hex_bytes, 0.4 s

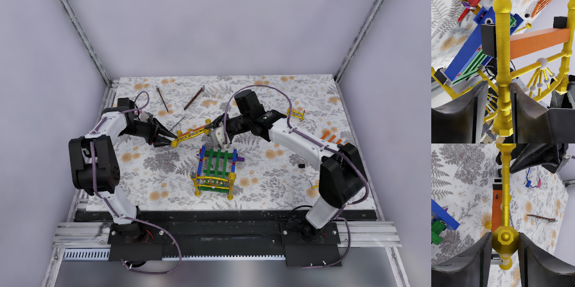R -39 737 484, -90 43 -3, -36 -71 60, 25. L -178 808 497, 79 59 15, 42 -71 56, 23. Camera 949, -2 86 51, 100 2 0

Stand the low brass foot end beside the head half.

4C9B4859F6588B0C1FFFFB527EA7B6A26ABDA2BB7A
